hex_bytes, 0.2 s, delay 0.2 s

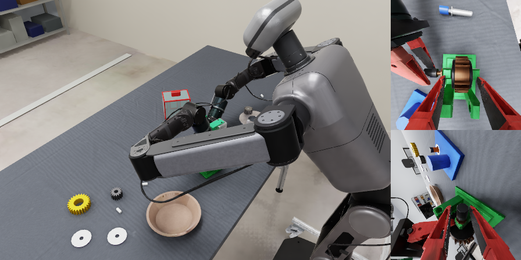R 38 837 970, -40 62 -67, 50 76 41, 34. L 68 815 907, 33 90 27, 63 0 -77, 55. Camera 906, 0 63 78, 100 0 0

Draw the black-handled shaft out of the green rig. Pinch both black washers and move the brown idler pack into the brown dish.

7FF8008068128047FBFFF7F78037F48057FB815FFF
